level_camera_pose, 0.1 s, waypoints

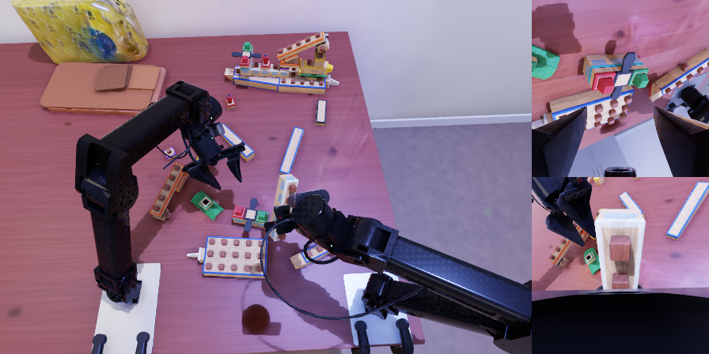R 35 681 278, -50 64 58, 87 39 31, 31. L -97 719 367, 44 76 -48, 89 -45 10, 61. Camera 851, 0 88 47, 100 0 0
R509670320450564558587539531031 L476680342544576452589455510061

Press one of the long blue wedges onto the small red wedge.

R518675318463578551590544499000 L474683347533585460586455476062
